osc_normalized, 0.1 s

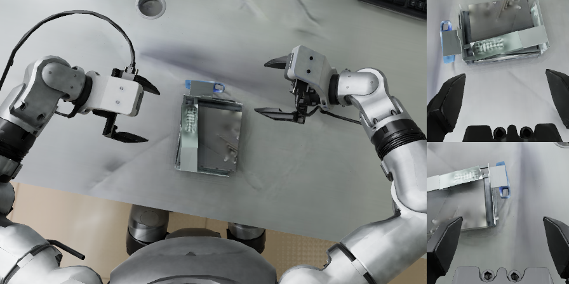R 322 -137 137, 19 78 -59, 97 -25 -2, 83. L 272 73 126, -17 -73 -66, -97 23 -1, 83. Camera 151 3 718, 12 -8 -99, -1 -100 7

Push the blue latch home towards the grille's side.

done
